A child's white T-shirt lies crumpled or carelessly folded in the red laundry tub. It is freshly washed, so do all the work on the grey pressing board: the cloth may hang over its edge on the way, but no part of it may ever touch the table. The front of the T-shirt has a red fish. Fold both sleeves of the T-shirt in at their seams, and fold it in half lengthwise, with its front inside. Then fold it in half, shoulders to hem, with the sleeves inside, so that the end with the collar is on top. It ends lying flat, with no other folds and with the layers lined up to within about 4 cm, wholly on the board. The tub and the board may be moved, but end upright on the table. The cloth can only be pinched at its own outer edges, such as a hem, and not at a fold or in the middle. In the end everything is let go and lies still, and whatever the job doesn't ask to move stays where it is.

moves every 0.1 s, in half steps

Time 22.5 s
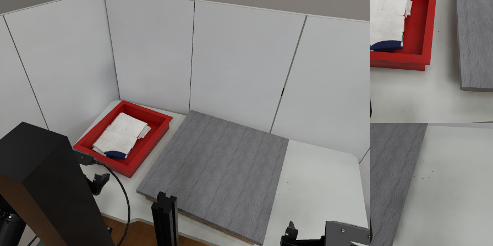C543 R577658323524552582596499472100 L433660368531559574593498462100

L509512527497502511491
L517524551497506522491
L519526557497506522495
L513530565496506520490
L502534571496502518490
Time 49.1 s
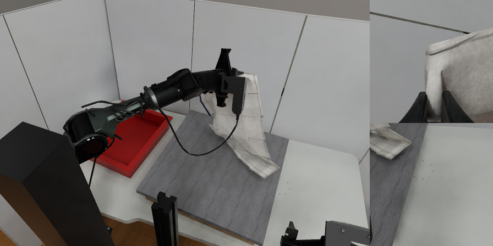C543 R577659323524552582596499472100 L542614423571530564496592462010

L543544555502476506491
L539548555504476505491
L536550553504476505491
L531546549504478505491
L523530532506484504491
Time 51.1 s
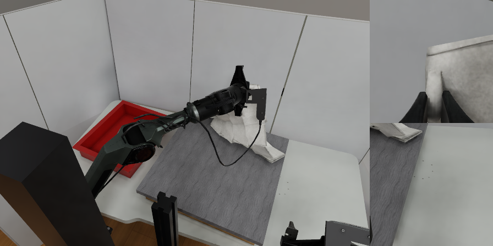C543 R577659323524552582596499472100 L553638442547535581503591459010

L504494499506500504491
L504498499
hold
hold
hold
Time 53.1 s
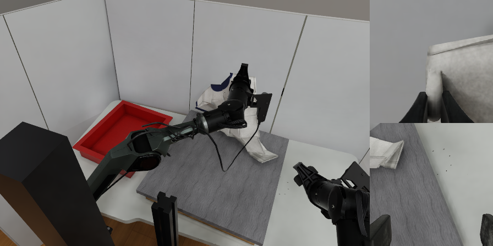C543 R580652348514575564561544435069 L548629441527516595493599486010

R512514587492534532494 L485470492517486501491
R512520587491534530492 L484468490519486500491
R510526587490536528494 L484466489518486498491
R508518563496524518500 L489476491514490498491
R507524561495524516494 L488474489512492498491
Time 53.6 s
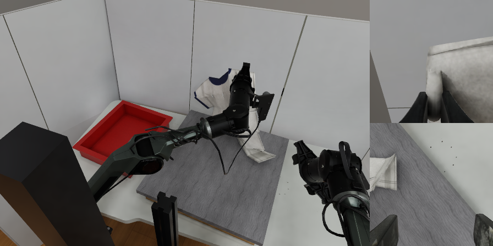C543 R581659365511584552532547418057 L546623439519503598492600498010

R507530565493526517495 L488472489514490498491
R506524557494524515500 L489478491511492496491
R505532559494524515494 L488474489513492496491
R504540564492526515494 L487472487513492496491
R502536558494524513500 L487476487512492498491
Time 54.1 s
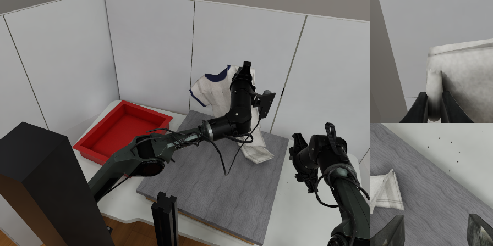C543 R582667376509589544511543410048 L545618437514494599493599507010

R502544556492524513495 L491486492508494497491
R501546554492524513495 L495494497
R501548554491524511500 L496498499
R500530538496516508500 L496498499
R500524532497514505494 L496496499
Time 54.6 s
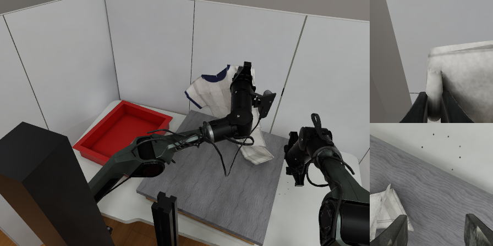C543 R581676385508593536493537407042 L545617436513492599492599509010

R501522527497512505494 L496496499
R501524527497512505500
R502524525497510503500
R501520523499508503500
R501516521499508503500
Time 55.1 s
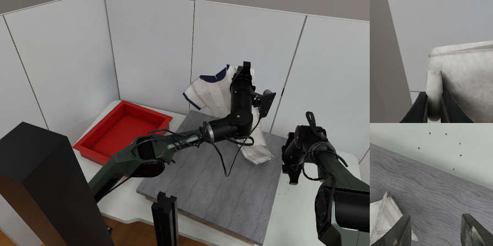C543 R581681388507594533485533407038 L544616436512492599493599509010

R500512519501506502500
R500512519500506500500
R500512519498506501500
R501510516
R501506510
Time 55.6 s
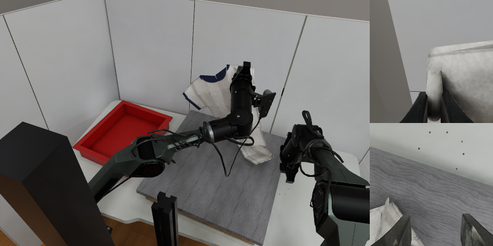C543 R581683391507595531481532407038 L544616436512492599493599509010

R502502506
R502500506
R502500506
R502500506
R501500504
hold
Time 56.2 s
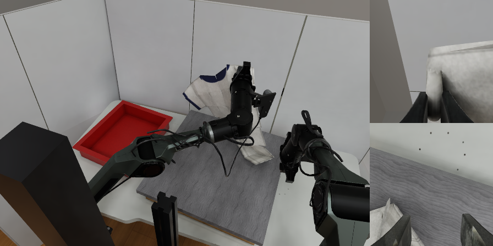C543 R581683391507595531481532407038 L544616436512492599493599509010

hold
hold
R485498507512490498500 L493482498497504497491
R470496512524480496500 L484466495494506494491
R460492513534472495500 L479452492491510490491
R458484512540470493500 L476446491488512489491
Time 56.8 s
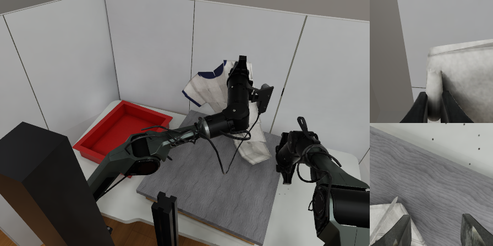C543 R577684393506590543491543410038 L541611435513494599498600506010

R458478507542472493500 L480448490488514489491
R460474505543474490500 L482452491489514491491
R466472499542478488500 L484454490489516491491
R471470495544480486500 L484454489491516490491
R477466489544480481500 L484454489491516490492
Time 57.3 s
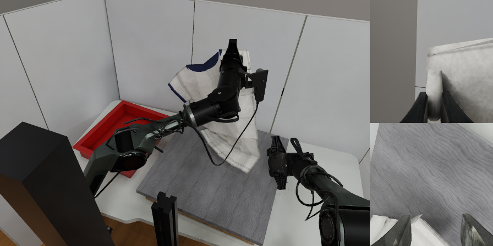C543 R570681393503576564508564424038 L536600432519499598506600500010

R482464485544482481500 L481452487492516490492
R490460476544480486500 L483454487492516490492
R494472483530486490500 L491468490496514493492
R497482491519494494500 L499486498497510499492
R501490496508506493500 L507498502501506502492
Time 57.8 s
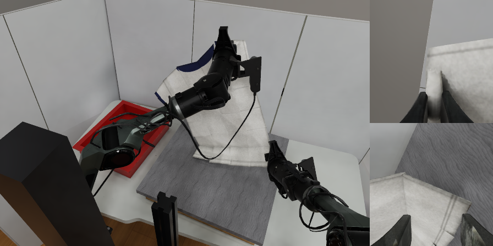C543 R567676391500559581523579443038 L532591429526502597514599495010

R503482484519506487500 L501488497497510499492
R505476471529504480500 L493474492496512495492
R511470463534504474500 L487464487497514492492
R520470466532506475500 L487464487497514492492
R518472473525504481500 L491470490498512494492
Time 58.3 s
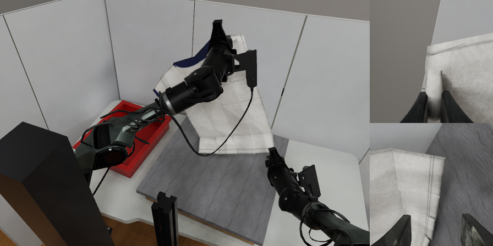C543 R568673386506545589531584455038 L529586427530503595517598492010

R515478476520502485500 L497480492499510496492
R511482477516502486500 L501484496499510496492
R510484480515502487500 L501486496501510497492
R511484482513502487500 L501484496501510497492
R513484481513502489500 L501484496501508496492
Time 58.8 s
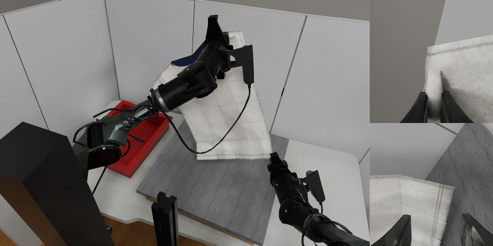C543 R570670383510536593537585463038 L527583425533503594519598490010

R511486482512502492500 L501484496501508496492
R508490485508502493500 L503488497501508497492
R505492490507502496500 L506490498501506497492
R504494494 L506494500502506499492
R506494494 L509496501
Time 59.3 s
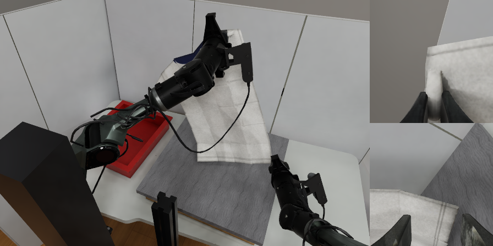C543 R570669382511532594539586467038 L526582425534503594521597490010

R506496494 L509498501
R504498494 L509498501
R505498496 L507498502
R503498497
hold
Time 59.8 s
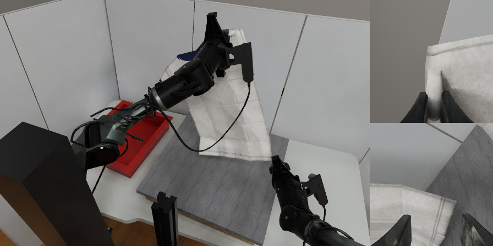C543 R571669381512531594540586467038 L527582425536502593521597490009

hold
hold
hold
hold
hold
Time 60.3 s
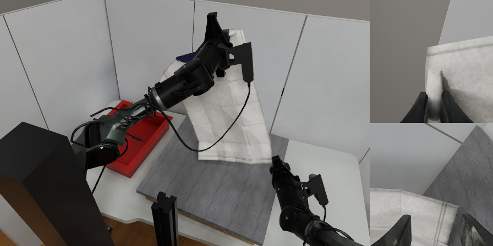C543 R571669381512531594540586467038 L528582425536502593521597490009

hold
hold
hold
hold
hold
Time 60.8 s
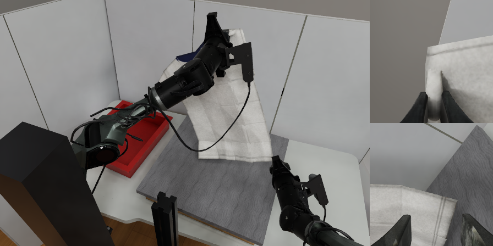C543 R571669381512531594540586467038 L528582425536502593521597490009

hold
hold
hold
hold
hold
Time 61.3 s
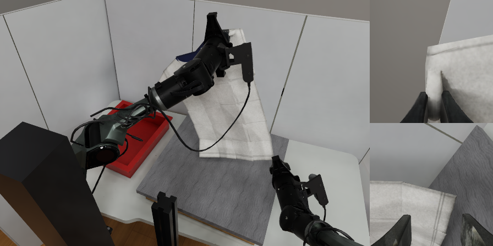C543 R571669381512531594540586467038 L528582425536502593521597490009

hold
hold
hold
hold
hold
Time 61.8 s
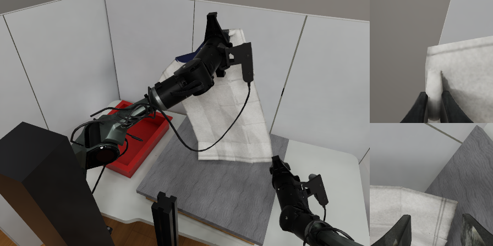C543 R571669381512531594540586467038 L528582425536502593521597490009

hold
hold
hold
hold
hold
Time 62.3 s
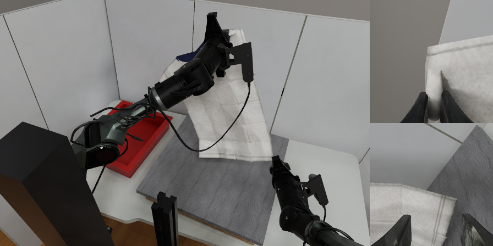C543 R571669381512531594540586467038 L528582425536502593521597490009

hold
hold
hold
hold
hold
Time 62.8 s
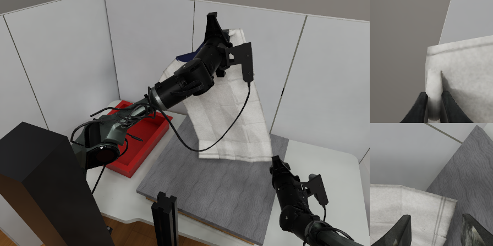C543 R571669381512531594540586467038 L528582425536502593521597490009

hold
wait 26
R491518518493508504500
R480536534489514510500
R476550548484522514500
R476550550484524516500
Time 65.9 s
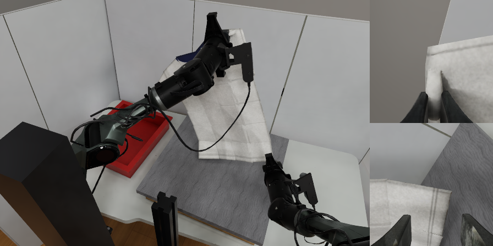C543 R567674386517538591533585459038 L528582425536502593521597490009

R483534537489518510500
R485530532490516509500
R485530530492514507500
R485530530492514507500
R485524526492512507500
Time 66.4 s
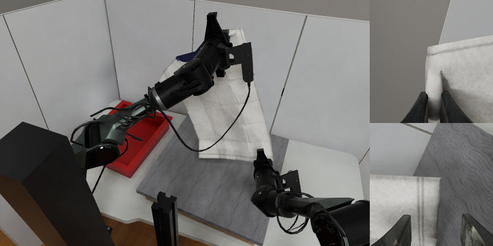C543 R564681392524545586522584450038 L528582425536502593521597490009

R495518525495506504500
R501514523
R503514522
R503512522
R503510522
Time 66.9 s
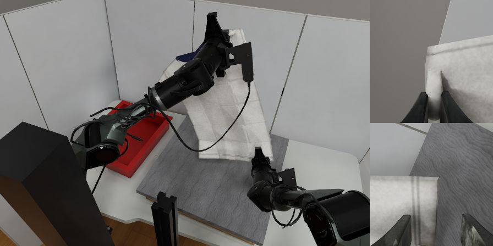C543 R564683395525546585521583449038 L528582425536502593521597490009

R506510523
R504508520
R501508515499500503462
R499506509499500503462
R498506507499500503478
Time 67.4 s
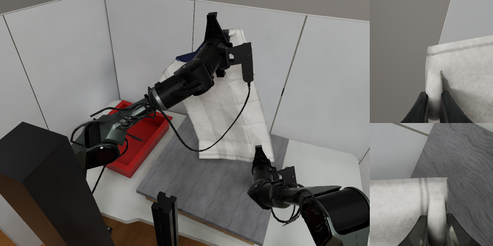C543 R565684397526546585521583449012 L528582425536502593521597490009

R497506505499500503489
R497506505499500503489
R497506505499498503489
R499504503
hold
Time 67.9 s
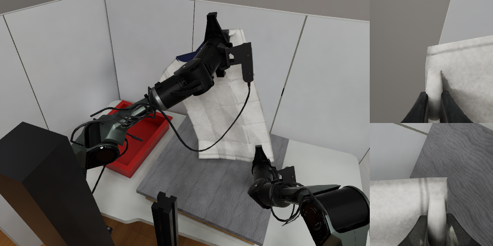C543 R564684397525546585520583449012 L528582425536502593521597490009

hold
hold
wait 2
R515474508503496497490 L485504518493500492492
R530450515504490494490 L471510535488498483493
R536436520508486491490 L466512543486498477493
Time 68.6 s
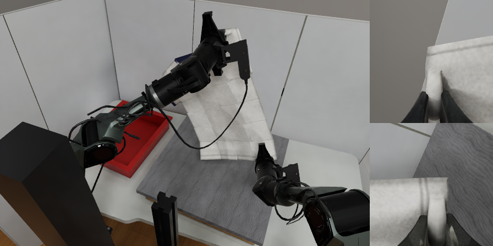C543 R568681399523546586522583449012 L524583429535504593525596487009

R537424522508484487490 L464510545484500471493
R537420522507482483490 L465510547484500470493
R533428518506484481490 L468508542485500473493
R533426518505484477490 L468508544484500471493
R536424520504484473490 L467510547482500472493
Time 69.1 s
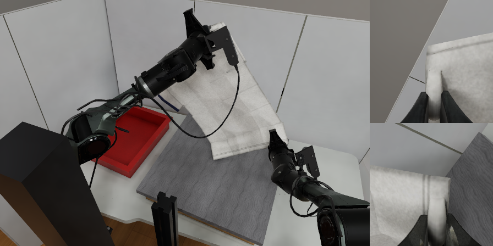C543 R575668404518541589536582455012 L516585439534508594541588477009

R533428518502484474490 L471510541485500473493
R533424518501484472490 L473512540485500473493
R533420518502484468490 L474514542484500471493
R526432515501488472490 L479510532486502475493
R525428517503488470490 L480514534486500475493
